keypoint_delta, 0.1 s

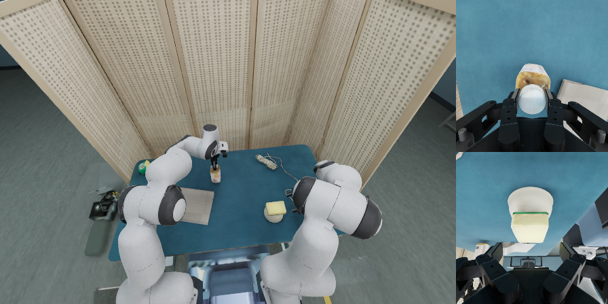R 330 984 431, -79 61 -7, 9 -1 -100, 85. L -110 932 667, -1 100 0, 10 1 -99, 36. Camera 1123, -2 77 64, 100 3 0

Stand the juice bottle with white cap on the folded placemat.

R500500500501500496500500505 L470456465500500533508501462
